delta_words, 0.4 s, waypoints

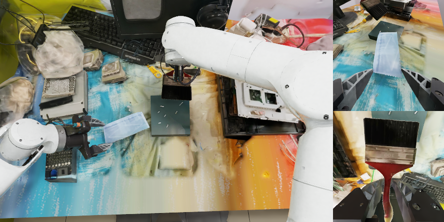R 41 643 452, 2 92 39, -100 2 2, 26. L -213 712 201, 59 76 27, 41 1 -91, 70. Camera 804, 0 93 38, 100 0 0

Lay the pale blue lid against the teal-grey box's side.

R left 18 down 13 away 35 tipaway 3 close 26 L right 96 down 4 near 22 cw 16 close 41
